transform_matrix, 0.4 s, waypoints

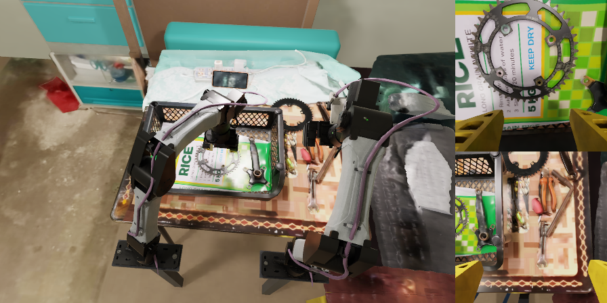R 278 -276 304, 49 -2 -87, 0 -100 2, 94. L 339 24 123, 7 0 -100, -3 -100 0, 58. Camera -167 -31 922, 53 3 -85, 7 -100 1
right matrix: 0.875 -0.004 0.485 0.278 0.006 -1.000 -0.019 -0.276 0.485 0.019 -0.874 0.304; gripper: 0.094
left matrix: 0.997 -0.029 0.074 0.339 -0.029 -1.000 0.001 0.024 0.074 -0.003 -0.997 0.123; gripper: 0.058

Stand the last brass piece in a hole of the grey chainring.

right matrix: 0.874 -0.004 0.486 0.278 0.006 -1.000 -0.019 -0.276 0.486 0.019 -0.874 0.304
left matrix: 0.984 -0.008 0.179 0.357 -0.009 -1.000 0.007 0.029 0.179 -0.008 -0.984 0.124; gripper: 0.060
